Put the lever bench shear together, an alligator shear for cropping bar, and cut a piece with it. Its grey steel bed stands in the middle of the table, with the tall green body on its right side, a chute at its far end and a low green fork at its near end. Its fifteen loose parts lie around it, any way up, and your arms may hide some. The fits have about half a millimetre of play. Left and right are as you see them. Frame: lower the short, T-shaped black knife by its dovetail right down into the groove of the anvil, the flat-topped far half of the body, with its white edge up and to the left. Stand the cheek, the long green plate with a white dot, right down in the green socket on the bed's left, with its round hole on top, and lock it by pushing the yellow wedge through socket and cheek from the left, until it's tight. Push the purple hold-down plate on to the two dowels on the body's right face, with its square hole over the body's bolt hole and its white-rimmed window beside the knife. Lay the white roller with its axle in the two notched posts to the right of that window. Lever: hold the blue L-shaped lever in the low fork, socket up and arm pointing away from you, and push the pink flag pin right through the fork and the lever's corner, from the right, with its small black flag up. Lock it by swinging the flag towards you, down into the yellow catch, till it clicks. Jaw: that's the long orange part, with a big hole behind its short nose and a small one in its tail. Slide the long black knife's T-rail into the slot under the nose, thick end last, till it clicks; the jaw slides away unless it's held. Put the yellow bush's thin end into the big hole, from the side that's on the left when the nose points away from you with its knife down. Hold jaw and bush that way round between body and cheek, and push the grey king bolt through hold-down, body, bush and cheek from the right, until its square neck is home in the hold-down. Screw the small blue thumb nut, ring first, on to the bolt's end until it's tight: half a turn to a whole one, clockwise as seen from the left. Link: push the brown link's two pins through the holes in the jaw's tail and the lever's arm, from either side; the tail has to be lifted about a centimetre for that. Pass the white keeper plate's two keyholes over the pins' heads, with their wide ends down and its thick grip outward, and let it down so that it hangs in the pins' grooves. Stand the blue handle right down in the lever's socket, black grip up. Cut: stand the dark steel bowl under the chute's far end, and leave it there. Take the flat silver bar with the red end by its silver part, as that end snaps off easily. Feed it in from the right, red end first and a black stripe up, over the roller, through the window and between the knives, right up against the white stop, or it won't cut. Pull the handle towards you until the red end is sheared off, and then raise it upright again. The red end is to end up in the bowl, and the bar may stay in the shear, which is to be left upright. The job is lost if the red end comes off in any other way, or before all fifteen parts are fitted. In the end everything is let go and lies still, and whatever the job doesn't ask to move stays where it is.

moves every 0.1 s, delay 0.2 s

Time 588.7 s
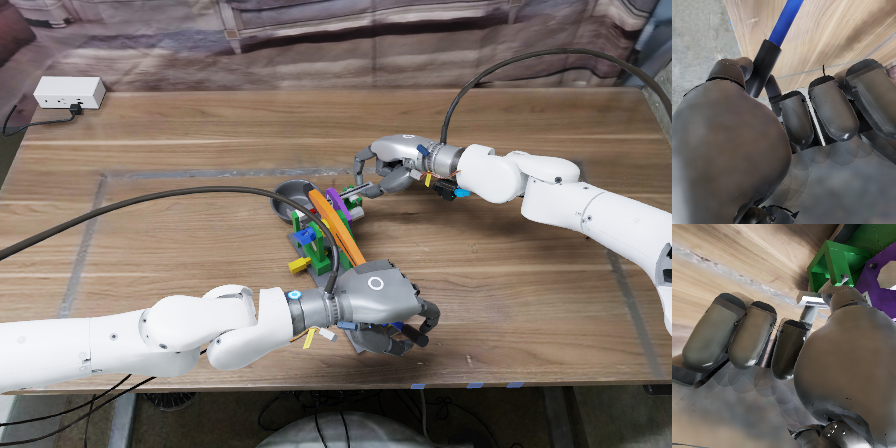C555 R511690399450586489527503404010e597615306 L531679320537593505569470566017e398616279

L500509495503499503490
L500510495504499503490
L500511495504499503490
R500500500 L500510496504500503490
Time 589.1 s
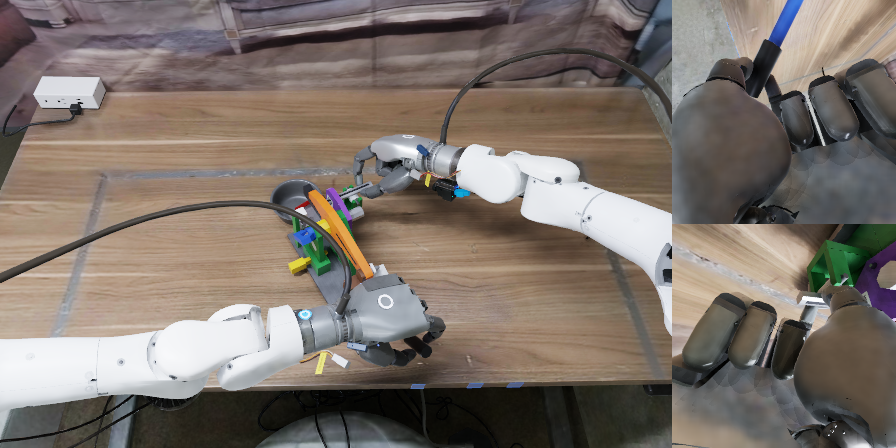C555 R511690399450586489527503404010e597615306 L532682318532594513570467563017e399619278

L500510496503500504490
R499500500 L500510496504499504490
L499508497502499502490
L498505499
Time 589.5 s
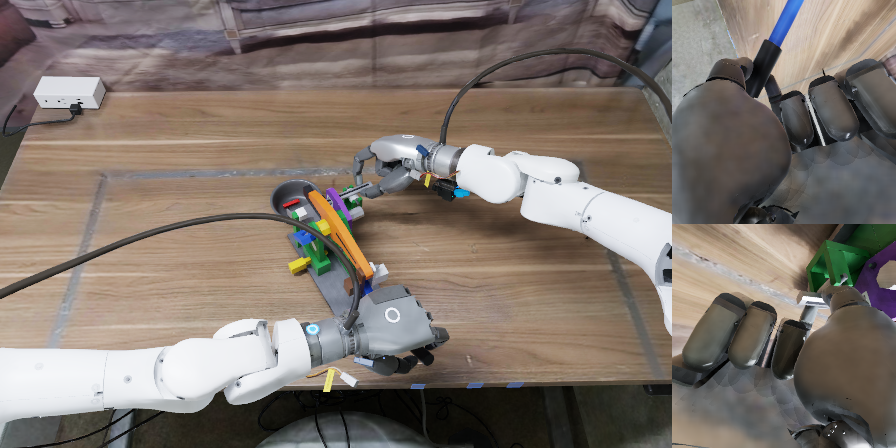C555 R511690399450586489527503404010e597615306 L533685317528594520572466561017e400621278

L497504500
L497504500
L497504500
L497504500
L497503500
L498503500
R500500500 L498503500
R500500500500501500521 L498503501
R500500500500501500521 L498503501
R500500500500500500514 L498503501
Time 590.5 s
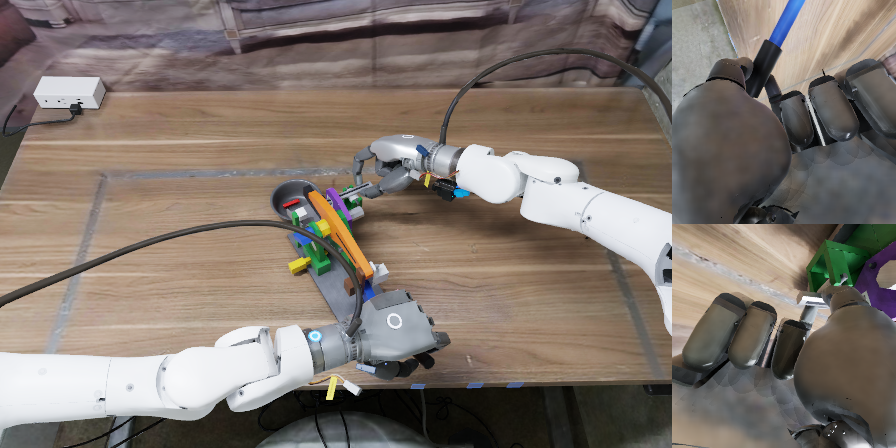C555 R511690399450586489526503404011e597615306 L533686316528594521572465561017e400622277

L498503501
R502501500 L498503501
L498503501
L498503501
